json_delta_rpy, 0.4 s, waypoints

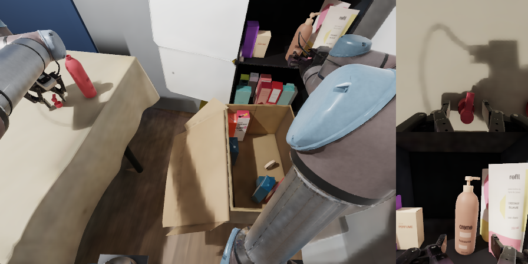R 770 -420 104, 97 -15 -18, -16 -99 0, 71. L 586 585 22, 0 0 -100, 56 -83 0, 53. Camera 72 -12 559, 57 3 -82, 2 -100 -2

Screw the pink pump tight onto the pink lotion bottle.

{"right": {"position": {"x": 0.1, "y": 0.1, "z": 0.0}}, "left": {"position": {"x": -0.7, "y": -0.7, "z": -5.7}, "grip": 0.55}}
